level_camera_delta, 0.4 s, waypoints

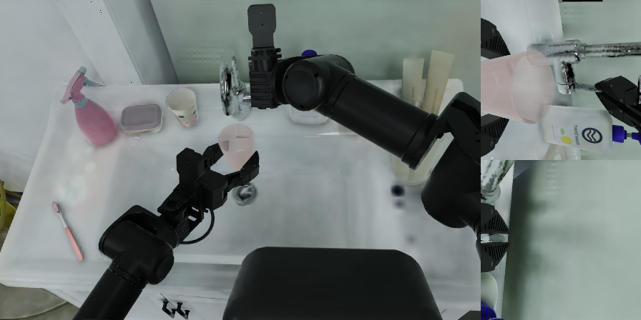R -35 736 682, -5 71 70, 100 5 2, 11. L -111 847 551, 44 36 82, 88 -1 -47, 70. Camera 879, -11 84 53, 99 13 0

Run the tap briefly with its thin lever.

R500490489500500500512 L441490487500493499479
